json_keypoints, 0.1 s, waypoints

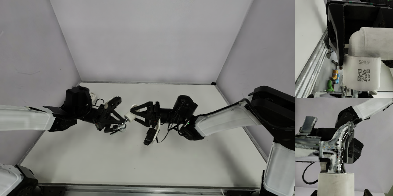R 221 54 234, -5 99 11, -26 -12 96, 48. L 194 98 206, -21 -97 -14, -20 -10 97, 55. Camera -91 4 590, 75 0 -66, 2 -100 2
{"right": {"points": [227.2, -64.6, 220.3, 230.3, 58.6, 201.4, 212.7, 50.3, 266.6]}, "left": {"points": [218.5, 213.8, 223.5, 186.1, 93.8, 242.8, 201.0, 101.5, 169.7]}}

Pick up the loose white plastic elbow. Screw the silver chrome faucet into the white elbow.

{"right": {"points": [221.9, -62.9, 253.4, 220.5, 55.3, 229.8, 218.2, 57.6, 252.9]}, "left": {"points": [210.2, 209.2, 262.9, 189.9, 93.9, 231.5, 202.2, 104.6, 202.3]}}
